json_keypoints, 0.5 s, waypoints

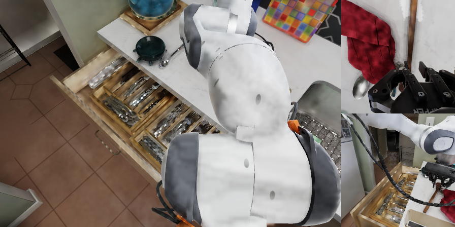R 580 -425 295, 9 0 -100, 1 100 0, 32. Camera 167 -13 952, 43 -24 -87, -51 -86 -2
{"arm": {"points": [569.4, -425.2, 414.5, 579.8, -451.3, 295.1, 580.6, -399.6, 295.0]}}

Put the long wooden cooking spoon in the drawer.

{"arm": {"points": [567.2, -424.1, 359.7, 577.6, -450.3, 240.2, 578.1, -398.1, 240.2]}}
